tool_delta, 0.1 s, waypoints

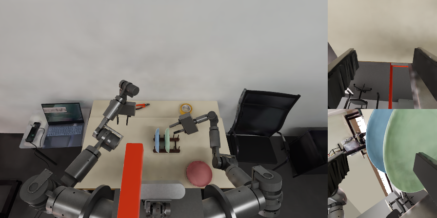R 100 1262 662, -89 43 -16, 46 84 -29, 66. L -259 1172 664, -12 92 -38, 99 11 -4, 56. Camera 1478, 2 83 56, 100 -2 0

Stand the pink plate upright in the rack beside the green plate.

R500496492501499500501 L500500500500500499499
